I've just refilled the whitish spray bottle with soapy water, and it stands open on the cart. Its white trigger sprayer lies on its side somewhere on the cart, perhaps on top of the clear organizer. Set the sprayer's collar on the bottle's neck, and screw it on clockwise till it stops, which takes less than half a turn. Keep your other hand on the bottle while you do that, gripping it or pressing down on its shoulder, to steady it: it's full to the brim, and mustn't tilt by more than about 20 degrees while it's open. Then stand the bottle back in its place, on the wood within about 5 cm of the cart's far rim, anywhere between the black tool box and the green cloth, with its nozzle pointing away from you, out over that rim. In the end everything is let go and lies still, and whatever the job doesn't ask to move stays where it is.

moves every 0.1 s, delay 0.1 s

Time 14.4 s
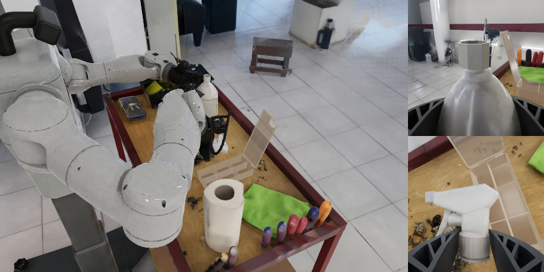C541 R509673435531586541519537409030e484607330 L509667509584514447446500416068e381653513

R498492504503500497490 L501500497500504500490
R497492504503500498490 L501500497500503500490
R498493503502500498490 L501500497500503500490
R499493503502500498490 L501500497
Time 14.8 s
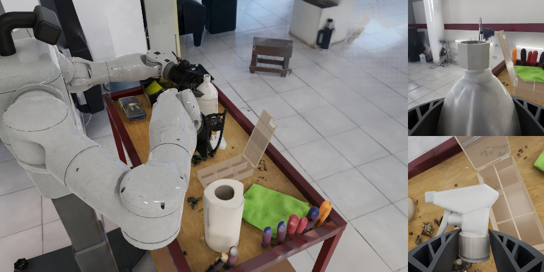C541 R507670436533583544521539410030e484607329 L509667509581514443443500418068e383652514

R499494502502501498490 L501500497500502500490
R499494502502501498490 L501500497500503500490
R499495502 L501500497
R499496502501500498490 L500500497
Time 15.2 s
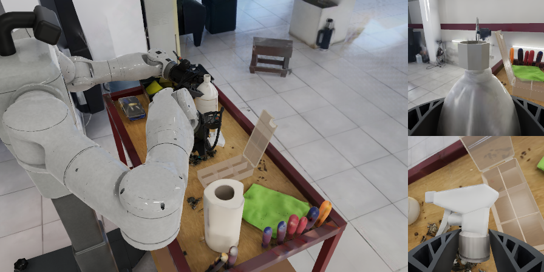C541 R507669437535582546521541411030e483607329 L509667509580514442441500419068e384652514

R499496502 L500500498500502500490
R499496501501500499490 L500500498
R500496501502500499490 L500500498500503500490
R500496502
